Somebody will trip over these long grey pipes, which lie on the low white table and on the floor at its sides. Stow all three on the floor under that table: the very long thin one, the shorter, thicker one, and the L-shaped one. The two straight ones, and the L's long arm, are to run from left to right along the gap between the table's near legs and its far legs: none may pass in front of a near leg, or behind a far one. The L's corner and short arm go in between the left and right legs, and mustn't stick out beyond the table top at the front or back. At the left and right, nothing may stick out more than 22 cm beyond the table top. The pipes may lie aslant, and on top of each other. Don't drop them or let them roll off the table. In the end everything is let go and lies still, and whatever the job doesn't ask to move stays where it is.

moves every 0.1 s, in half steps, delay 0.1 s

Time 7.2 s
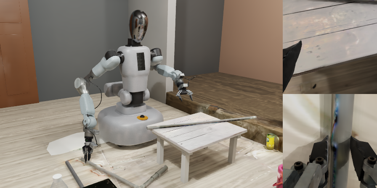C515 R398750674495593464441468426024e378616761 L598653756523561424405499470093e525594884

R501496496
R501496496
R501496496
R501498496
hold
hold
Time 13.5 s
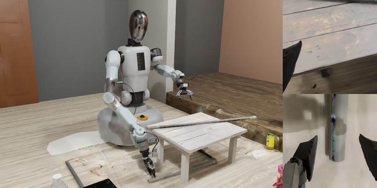C515 R521741621531594483543470415050e443629693 L598653756523561424405499470093e525594884

R501372514504500490500
R513370525504500490500
R520372529504500490500
R526374534507500490500
R527378538508500488500
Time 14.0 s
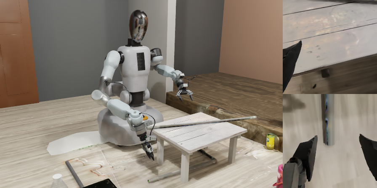C515 R520712627536592488540473412050e424626692 L598653756523561424405499470093e525594884

R532382545506500487500
R535388551508500488500
R545396560509500487500
R552400561511502485500
R559410569511502485500
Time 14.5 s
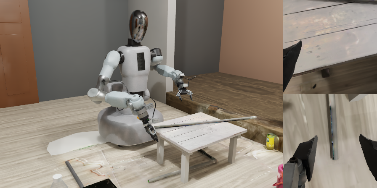C515 R528685641545589496536478409050e419623692 L598653756523561424405499470093e525594884

R564418575511502485500
R575432584512500484500
R579442585513500482500
R582458588515502484500
R586466587513502485500
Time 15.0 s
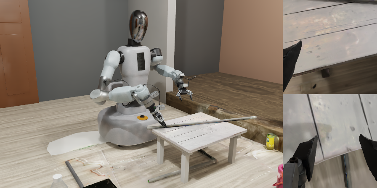C515 R545669661555583504531484406050e425628695 L598653756523561424405499470093e525594884

R589478589515502484500
R594480593516502482500
R591492588515502484500
R595496586515502484500
R591512578515504487500
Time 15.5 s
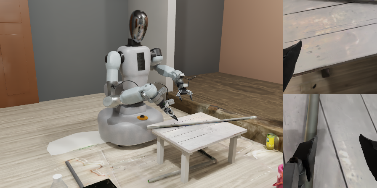C515 R568665683566575513529491405050e445641714 L598653756523561424405499470093e525594884

R593520576515504487500
R584532563512502490500
R577540552512502490500e534502525
R557538530510502492500e517498502
R538538515507500498500
